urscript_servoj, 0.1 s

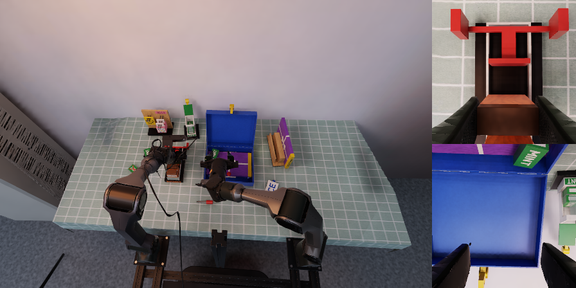R joints 65 112 -75 -73 57 -71, 340 32 170, 87 -4 -50, 2 100 -4, 57. L joints -9 97 -53 2 26 -12, 366 245 84, 40 0 -92, -1 -100 0, 44. Camera -126 20 1053, 50 3 -86, 2 -100 -2
servoj([1.1319, 1.9479, -1.3014, -1.2784, 0.9869, -1.2333]) # right
rq_move(106) # right
servoj([-0.1551, 1.7012, -0.9233, 0.0360, 0.4505, -0.2066]) # left
rq_move(141) # left

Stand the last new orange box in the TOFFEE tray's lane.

rq_move(104) # right
servoj([-0.1577, 1.7157, -0.9140, 0.0330, 0.4353, -0.2170]) # left
rq_move(153) # left
